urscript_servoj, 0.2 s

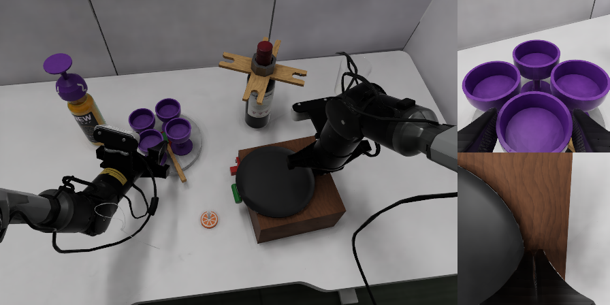R joints 22 98 -62 -5 54 19, 309 -201 112, 13 1 -99, 12 -99 1, 0. L joints -25 112 -38 -1 -47 3, 417 125 88, 83 -36 -43, -40 -92 0, 55. Camera 17 1 694, 51 -5 -86, -10 -99 0
servoj([0.3804, 1.7176, -1.0740, -0.0924, 0.9445, 0.3231]) # right
rq_move(255) # right
servoj([-0.4390, 1.9591, -0.6682, -0.0210, -0.8157, 0.0469]) # left
rq_move(110) # left

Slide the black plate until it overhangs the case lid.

servoj([0.3724, 1.6907, -1.0916, -0.0849, 0.9780, 0.3074]) # right
rq_move(138) # left
